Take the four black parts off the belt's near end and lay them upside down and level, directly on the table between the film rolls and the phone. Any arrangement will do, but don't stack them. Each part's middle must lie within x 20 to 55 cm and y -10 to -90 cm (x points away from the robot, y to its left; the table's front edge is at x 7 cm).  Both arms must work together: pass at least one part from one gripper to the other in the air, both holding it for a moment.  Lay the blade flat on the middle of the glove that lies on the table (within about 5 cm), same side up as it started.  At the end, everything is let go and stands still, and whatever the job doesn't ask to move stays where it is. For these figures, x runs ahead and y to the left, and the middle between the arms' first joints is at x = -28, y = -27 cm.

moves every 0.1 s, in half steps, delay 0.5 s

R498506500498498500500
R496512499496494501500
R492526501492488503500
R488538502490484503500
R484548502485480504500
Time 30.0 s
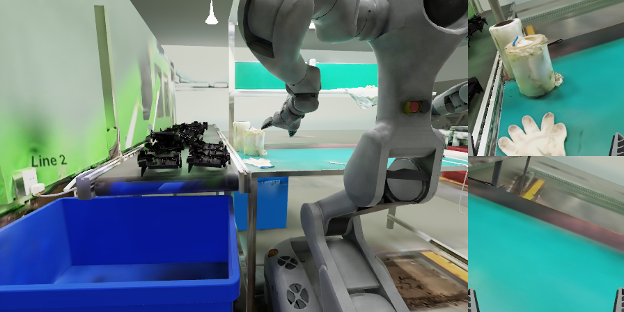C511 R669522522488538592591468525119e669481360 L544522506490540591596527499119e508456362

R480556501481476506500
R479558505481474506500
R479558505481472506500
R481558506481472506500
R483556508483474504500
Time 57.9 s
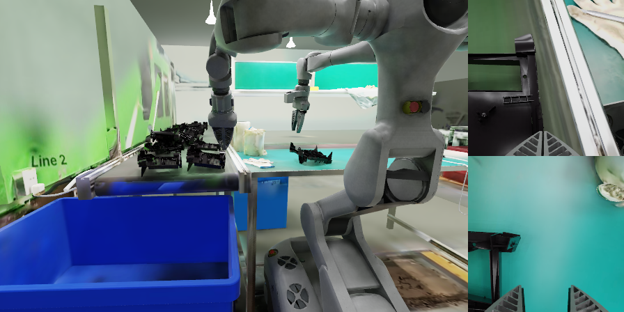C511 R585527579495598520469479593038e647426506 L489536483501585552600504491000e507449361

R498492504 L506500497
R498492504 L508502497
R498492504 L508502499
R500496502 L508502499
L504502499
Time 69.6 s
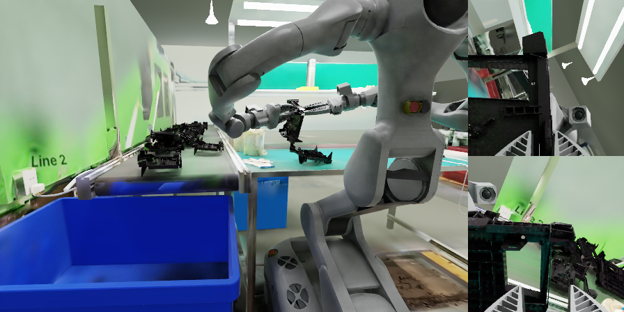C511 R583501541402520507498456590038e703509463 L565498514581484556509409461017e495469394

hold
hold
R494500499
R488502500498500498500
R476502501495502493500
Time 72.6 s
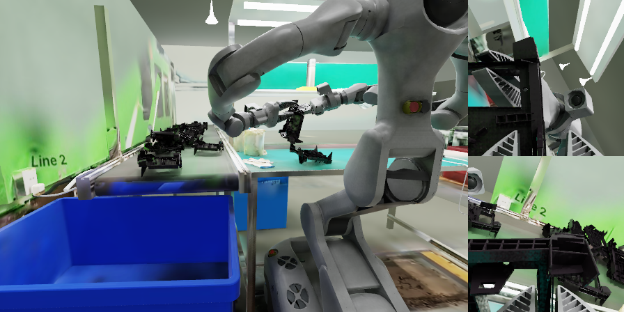C511 R563504541404528509497462592016e692509472 L564496514581483556509409459041e495469394

R558470521516488484490 L453530506496496518500
R558470519519486480490 L452530516495494522500
R558482519521484478490 L455534525495492526500
R558496519523484479490 L454536530496492528500
R556514517523482479490e542440534 L454534532496492528500
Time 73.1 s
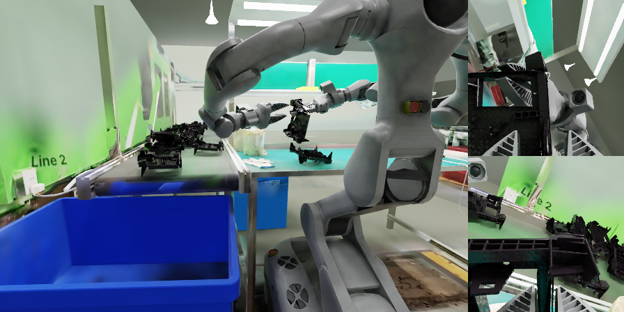C511 R570503544406533506491459591016e695505475 L554498510581486557513410459041e495466392

R554526517521482476490e545438530 L451532534496492528500
R561524526523486477490 L451530534496492528500
R558526521523484479490 L451530536496492528500
R554534517521482478490 L451530536496492528500
R554536517521482478490e524454517 L449528536498492528500
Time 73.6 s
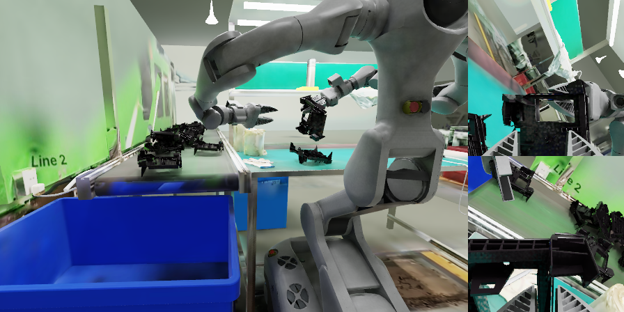C511 R584502546413550499470449581016e701495485 L541504516578502563533414462041e494462393

R554534517521484476490e530450514 L449526538498492528500e497498510
R557520527523486479490 L449524538498492528500e497498510
R556528521523482479490 L449520538498490528500
R555536515521482478490 L447524538496490528500
R553536515521482478490e521462507 L451524536498492528500
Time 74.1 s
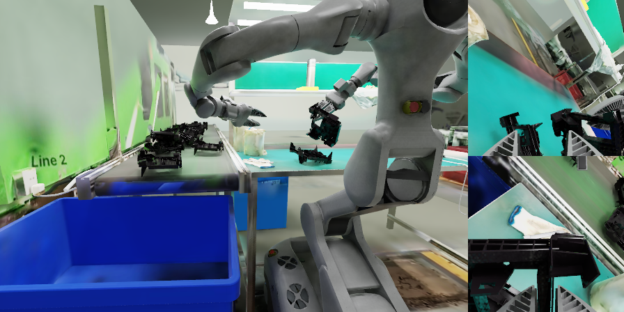C511 R598513549426567496446445564016e707485489 L529510526570521568555423467041e492458395

R553536513521482476490e526456505 L449522538498492528500
R557520527525484479490 L447522538498492528500
R550524520523482479490 L447522538498492528500
R549536512521482478490 L447524538498492528500e498506518
R549536510519482478490e520470499 L447522538498492528500e497508520
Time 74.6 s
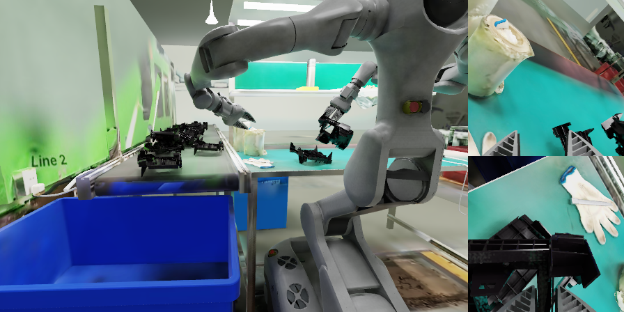C511 R612523552442582499426449544016e711478492 L517516535557537573574438474041e492456398

R551538510519482478490e523466497 L448512542500492528500
R551520525525482479490 L449516540498492528500
R544528516521484480490 L449516540498492528500
R539536507514484482490 L445514539500492528500e499506524
R530542502510488487490e513486494 L445516539500492528500e499512524
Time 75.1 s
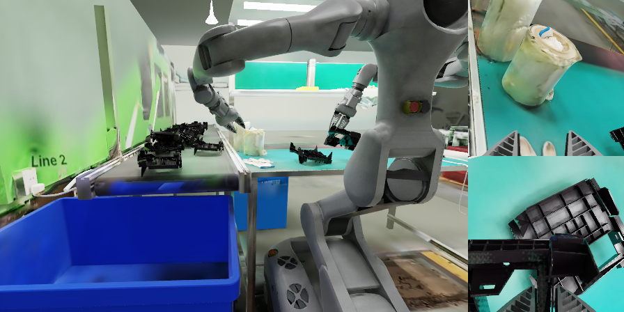C511 R627534556461592507411460523015e715473492 L504522544542550576588457481041e491454403

R520542501507490491490e515486494 L450504542501492526500
R510510515508496497490 L466496530502494518500
R501512506 L471496525502496516500e500516512
R502522500502498498490 L471508521500496516500e500526512
R502526496 L473498523500496512500
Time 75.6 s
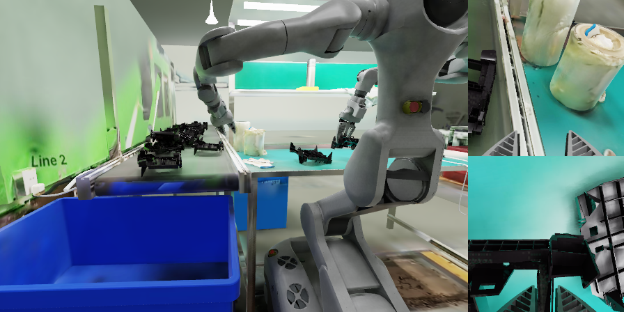C511 R639544559477596518403476504015e719469490 L491528553523559577597478488041e490453409

R496518498e504490501 L478496517501496510500
R496516498e504486502 L476500513501496510500e501522506
R497498512 L481504510501498508500e501530504
R499502510 L489502511499498506500
R499506504 L489502507499498506500
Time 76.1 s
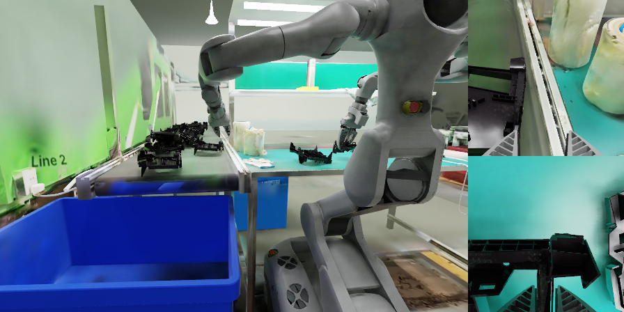C511 R642550561480596522402480499015e720468489 L484531560511562578599492493041e490456413

R500508502 L485498506499498506500e501520504
R498508500 L489502505e504524502
R498508500 L495502505499500504500
R498510500e502490502 L491502505
R498510500e504488502 L490502503499498504500
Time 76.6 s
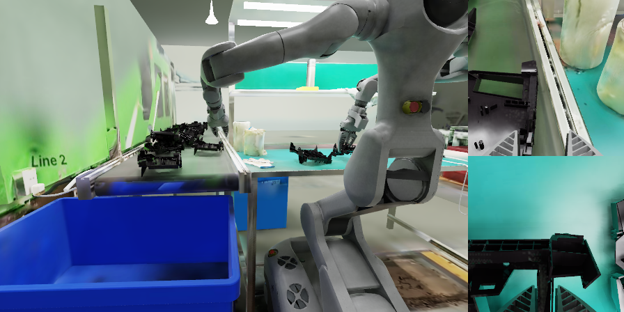C511 R642554560480596521402480499015e721467489 L481531563505563578600498495041e490459415

R499494510 L490500503e502512498
R499492508 L492502499e502512498
R499496504
R499496504
R498498504 L496502498
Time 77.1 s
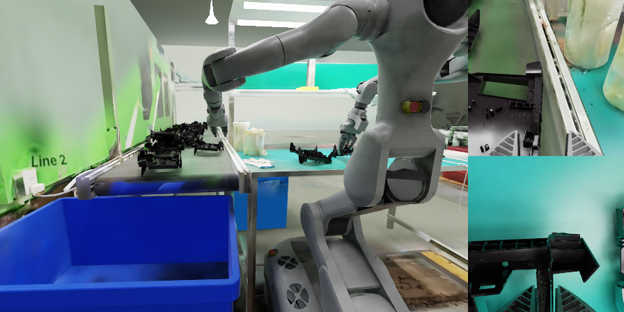C511 R642557559480596520402480499015e721467489 L479532564503563578600501495041e491462416

L496502498
hold
hold
hold
R500500500500500500526 L501506506
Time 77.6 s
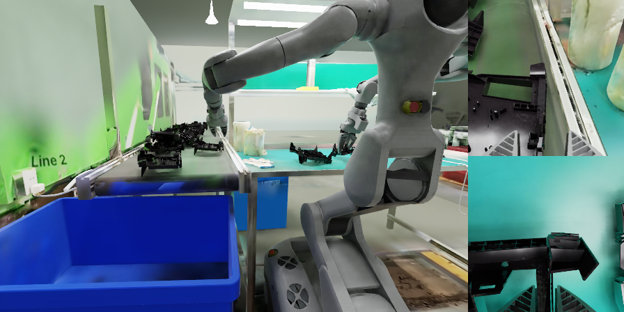C511 R642556560480596521402480499015e721466489 L478531564502563578600501496041e491463416

R500500500500500500526 L501512510
R500500500500500500520 L496514528502500502500
L497520540
R500496498 L497518552506500501500
R502492498 L499518558506500501500e508532545
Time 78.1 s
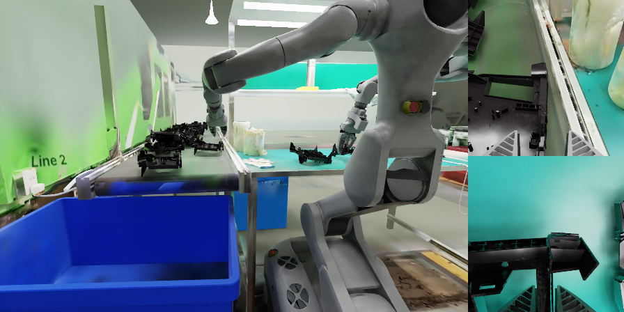C511 R642556560480596521402479499017e721466489 L478532564502563577600502496041e491464417

R505484495 L499514556
R505478493 L501510553
R503468490e512474500 L499504542
R503460490e512470498 L498502534
R501450496497502506500 L499500524504500501460
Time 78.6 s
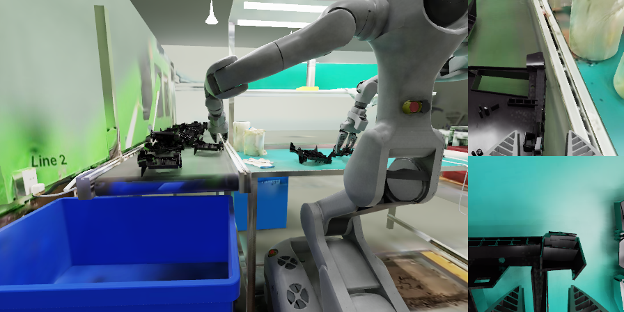C511 R642555560480595522402479499038e721466489 L479541570501564577600504495041e492467424

R499454494495504507500 L500498518504500501460
R497458496493506509500 L501498510502500500481
R491462495491508511500 L499496506502500500488
R486468498486510514500 L498496504502500500488
R480470497484510518500 L498496504500500500488
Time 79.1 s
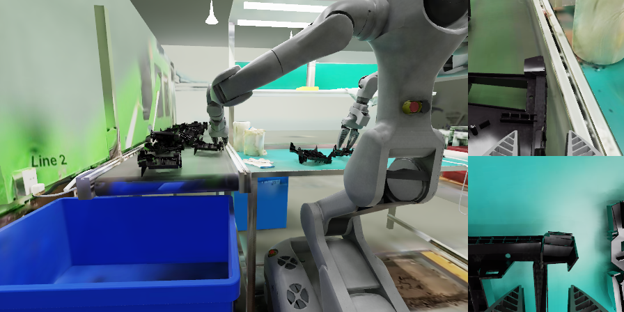C511 R643549558479596521402479499038e723462489 L479546579501563578600504495030e494472432

R474472501485512520500 L498492504
R472474500483512522500e497488506 L498484504
R472476498483512522500e497490506 L498470500
R471472504485512522500 L500458498502500496490
R470474500483512522500 L501450490501500490490
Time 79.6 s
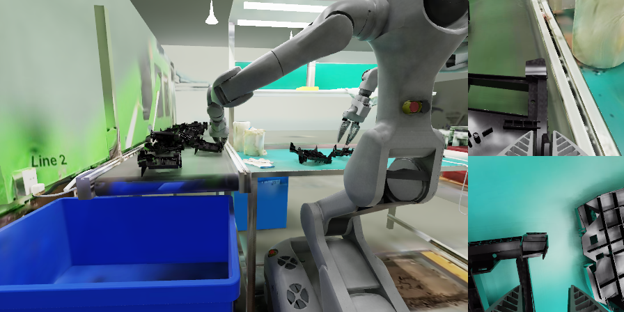C511 R640541557470595514405469509038e724459489 L479546581501562578600504495013e494472433

R472478496481512522500 L505450478498502486490
R470480494481512522500 L506446469497502477490
R470482496481512522500 L507448461496502471490
R470482496481510522500 L504454452496502467490
R470480494481510522500 L505454448497504463490
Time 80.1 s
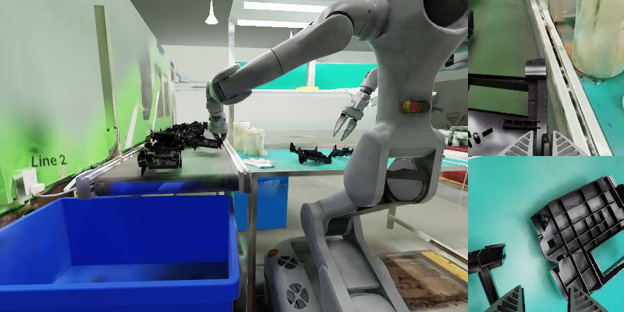C511 R634535557455589505414455524038e723458490 L478541581502562579600503495013e493470433

R470480494481512522500 L510462451495504463490
R470482494481512522500 L516460456495502463490
R472482495481512522500 L530456468497502461490
R472482495481512522500 L538464471497502461490e500502502
R472484495481512522500 L551468476499504462490e502510502
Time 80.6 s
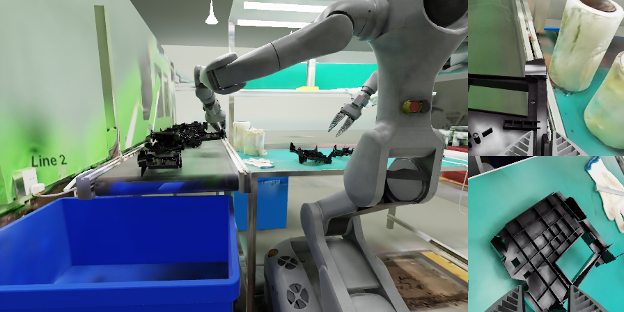C511 R627530557439579498427445541038e722460491 L481526573517561577598481493013e491463429

R470484494481512522500 L563478480499504462490
R470486494481512522500 L567478480497504461490
R472488495481512522500 L567482478495504461490
R474490495481512522500 L567480480497504461490
R474490495481512522500 L569478480499504462490
